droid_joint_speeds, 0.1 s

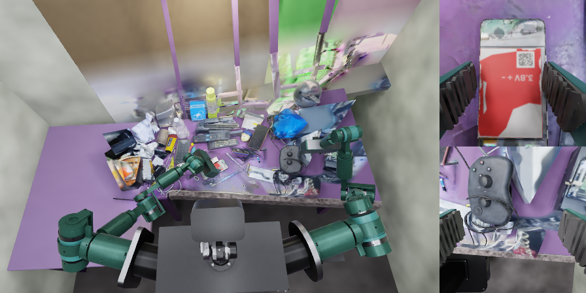R joints -76 61 114 -121 31 128 10, 440 -451 255, 26 0 -97, -1 -100 -1, 80. L joints 42 103 -43 -33 -34 50 15, 486 17 29, 21 -41 -88, -89 -45 -1, 57. Camera -119 -9 1429, 46 0 -89, -4 -100 -2

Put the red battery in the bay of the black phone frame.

[0.00, 0.00, 0.00, 0.00, 0.00, 0.00, 0.00, 0.00, -0.02, 0.02, 0.00, 0.03, -0.01, -0.01, 0.01, 0.42]
